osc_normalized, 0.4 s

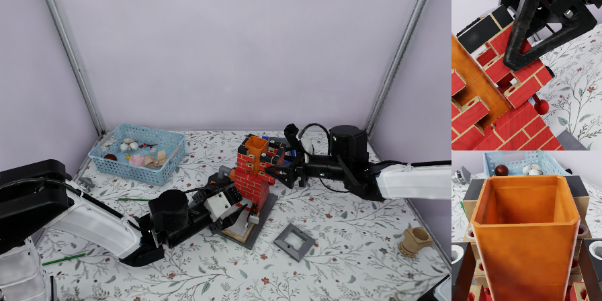R 338 -105 203, 45 85 -28, 88 -47 -1, 74. L 244 3 176, 63 -77 -7, -68 -51 -53, 61. Camera -184 17 678, 77 1 -64, 1 -100 -1

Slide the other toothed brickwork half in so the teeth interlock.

[0.020, 0.029, 0.001, 0.023, -0.020, -0.006, -0.31, 0.000, 0.000, 0.000, 0.000, 0.000, 0.000, -0.33]
